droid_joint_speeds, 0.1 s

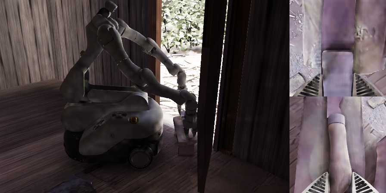R joints -15 -24 -54 -54 -12 -9 53, 527 -78 34, 11 42 -90, 99 -4 10, 36. L joints -9 36 99 -66 -2 34 -46, 534 292 40, 12 13 -98, -99 1 -12, 51. Base. Camera 198 -1720 914, 1 94 -34, 100 -1 0

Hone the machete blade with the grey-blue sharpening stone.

[0.00, 0.00, 0.00, 0.00, 0.00, 0.00, 0.00, 0.78, 0.04, 0.18, -0.16, -0.02, -0.16, -0.40, 0.07, 0.61, 0.000, 0.000, 0.00]
